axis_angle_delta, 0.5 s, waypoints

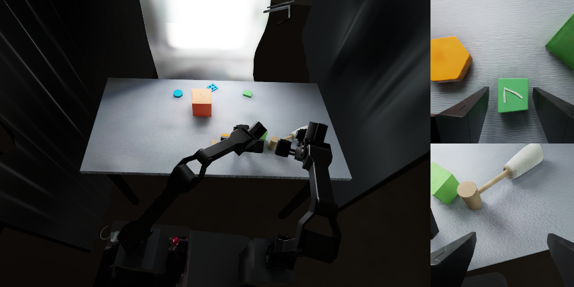R 372 -322 161, 56 -10 -82, -19 -98 -1, 69. L 469 -111 22, 53 0 -85, 1 -100 1, 42. Camera -115 -21 929, 54 3 -84, 9 -100 3

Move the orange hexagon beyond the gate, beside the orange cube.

right position: 0.0 0.0 0.0; rotation: 0.07 -0.35 -0.93 0.1; gripper: 6.9
left position: -2.3 2.4 9.2; rotation: -0.02 -0.59 -0.81 6.2; gripper: 7.2
